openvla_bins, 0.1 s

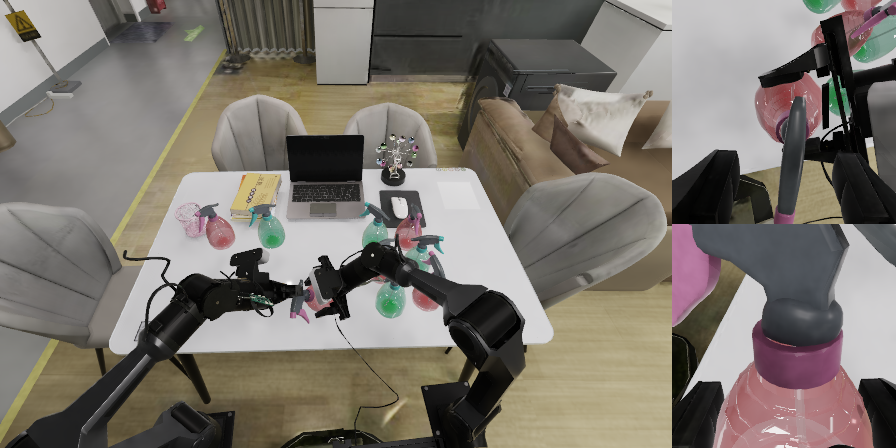R -52 187 791, -69 52 51, -35 -85 39, 68. L -112 151 684, 45 17 87, 89 -19 -43, 49. Camera 864, 0 -66 -75

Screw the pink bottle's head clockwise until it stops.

128 128 128 128 128 128 126 128 128 128 128 128 128 137
